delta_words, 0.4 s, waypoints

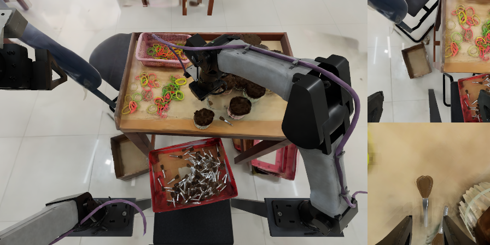R 71 553 343, -3 99 12, 81 -4 59, 28. L -296 280 217, 2 89 45, 100 -2 0, 90. Camera 578, 0 92 38, 100 0 0

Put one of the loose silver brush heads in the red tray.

R left 4 down 23 near 2 ccw 1 tipleft 2 close 1
